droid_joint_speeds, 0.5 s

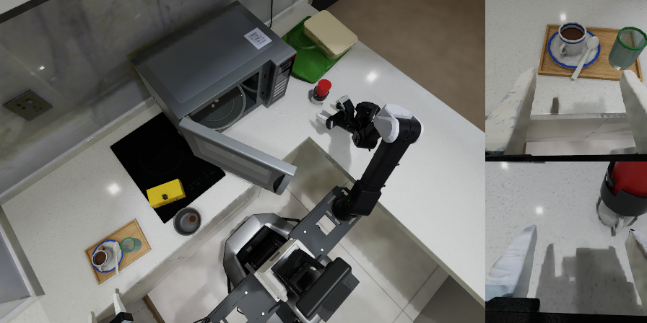R joints -48 121 -25 -64 36 -22, 337 -550 82, 90 -11 -41, -11 -99 2, 76. L joints 42 104 -21 -49 -43 20, 304 474 153, 92 -7 -37, -8 -100 1, 69. Camera 164 69 926, 26 -23 -94, -66 -75 0

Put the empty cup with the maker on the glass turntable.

[-0.01, 0.37, -0.23, -0.31, -0.05, 0.14, 0.25, 0.00, 0.00, 0.00, 0.00, 0.00, 0.00, 0.31]
